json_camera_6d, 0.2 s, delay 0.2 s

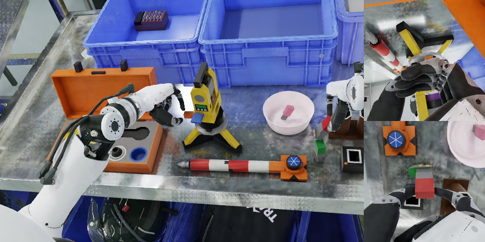R 303 4 776, 3 69 72, 19 -71 68, 23, tips 14 102 190, 12 155 200, -3 112 149, -21 118 147, -39 122 154. L 0 -16 885, 87 35 35, 15 -86 49, 22, tips 74 112 180, 67 160 185, 66 116 142, 83 113 134, 100 129 128. Camera 721, -19 -66 -72
{"right": {"position": [0.303, 0.004, 0.776], "rotation": [-0.982, -0.114, 0.152, 0.188, -0.710, 0.678], "gripper": 0.023, "thumb": [0.014, 0.102, 0.190], "index": [0.012, 0.155, 0.200], "middle": [-0.003, 0.112, 0.149], "ring": [-0.021, 0.118, 0.147], "little": [-0.039, 0.122, 0.154]}, "left": {"position": [0.000, -0.016, 0.885], "rotation": [-0.474, 0.369, 0.799, 0.153, -0.859, 0.488], "gripper": 0.022, "thumb": [0.074, 0.112, 0.180], "index": [0.067, 0.160, 0.185], "middle": [0.066, 0.116, 0.142], "ring": [0.083, 0.113, 0.134], "little": [0.100, 0.129, 0.128]}}

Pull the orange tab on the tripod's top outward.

{"right": {"position": [0.342, 0.018, 0.743], "rotation": [-0.851, 0.159, 0.500, 0.232, -0.741, 0.631], "gripper": 0.000, "thumb": [0.014, 0.102, 0.190], "index": [0.012, 0.155, 0.200], "middle": [-0.003, 0.112, 0.149], "ring": [-0.021, 0.118, 0.147], "little": [-0.039, 0.122, 0.154]}, "left": {"position": [0.002, -0.023, 0.879], "rotation": [-0.463, 0.362, 0.809, 0.150, -0.867, 0.474], "gripper": 0.028, "thumb": [0.074, 0.112, 0.180], "index": [0.067, 0.160, 0.185], "middle": [0.066, 0.116, 0.142], "ring": [0.083, 0.113, 0.134], "little": [0.100, 0.129, 0.128]}}
